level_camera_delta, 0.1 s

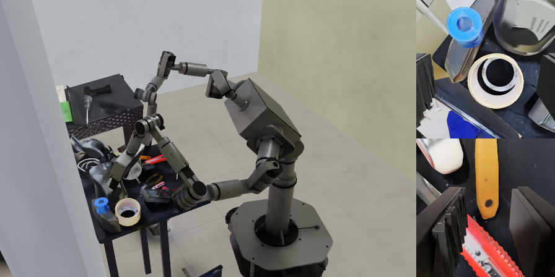R -298 1187 1638, -18 98 3, 15 0 99, 29. L -340 1025 1216, -40 91 15, 36 1 93, 68. Base. Camera 1246, 0 56 83, 100 0 0

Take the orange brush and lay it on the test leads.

R500502500500500500499 L500500500500500500499 B500500500
